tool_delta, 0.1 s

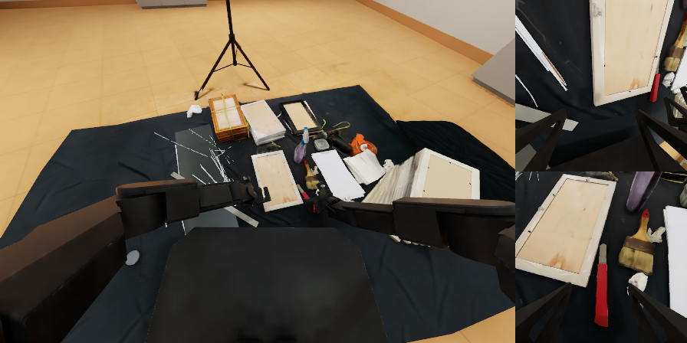R 279 699 259, -29 74 60, 90 1 43, 85. L 13 682 233, 41 90 15, 88 -44 20, 99. Base. Camera 775, 0 86 50, 100 0 0

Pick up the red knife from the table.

R498503511501500499458 L500500500500500500500 B500500500
